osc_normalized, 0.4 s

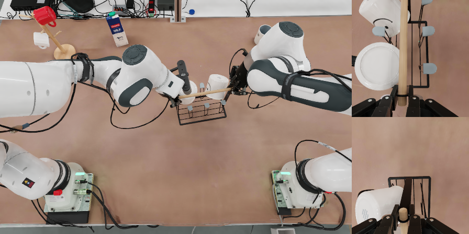R 337 -205 252, 0 22 -98, -99 -16 -3, 20. L 297 17 248, 7 -34 -94, -98 -18 -1, 20. Camera -88 22 1041, 36 1 -93, 0 -100 -1

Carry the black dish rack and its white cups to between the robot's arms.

[-0.036, 0.241, -0.005, 0.000, 0.007, -0.002, 0.99, -0.037, 0.238, 0.000, 0.007, 0.002, -0.005, 1.00]
